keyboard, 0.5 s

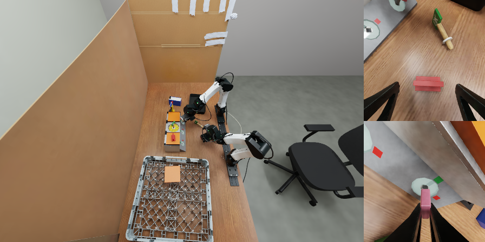R 37 995 779, -45 89 9, -59 -37 72, 11. L 201 990 611, -33 72 61, 88 0 48, 81. Camera 1060, 0 79 61, 100 0 0

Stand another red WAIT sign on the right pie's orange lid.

R> a4 r4 s8 k5 e15 j3 x11 L> d1 f17 w4 k2 l1
